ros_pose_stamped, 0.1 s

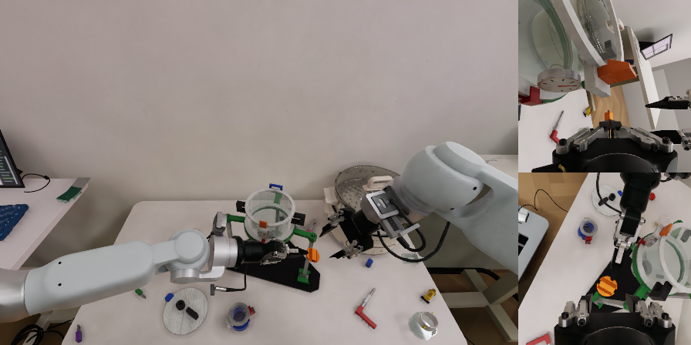R 430 -160 329, 19 37 -91, 88 34 33, 50. L 442 -114 278, 20 -92 -34, -19 -38 91, 2. Camera 100 -9 833, 76 2 -65, 2 -100 -1
right_pose: {position: {x: 0.4303, y: -0.1595, z: 0.3295}, orientation: {x: -0.533, y: -0.819, z: -0.211, w: 0.019}}
right_gripper: {position: 0.0497}
left_pose: {position: {x: 0.4425, y: -0.1138, z: 0.2778}, orientation: {x: 0.818, y: -0.024, z: 0.137, w: 0.558}}
left_gripper: {position: 0.0025}

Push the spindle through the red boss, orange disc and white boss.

right_pose: {position: {x: 0.4269, y: -0.1699, z: 0.3100}, orientation: {x: -0.476, y: -0.856, z: -0.201, w: 0.016}}
right_gripper: {position: 0.0343}
left_pose: {position: {x: 0.4383, y: -0.1005, z: 0.2648}, orientation: {x: 0.835, y: -0.062, z: 0.139, w: 0.529}}
left_gripper: {position: 0.0000}
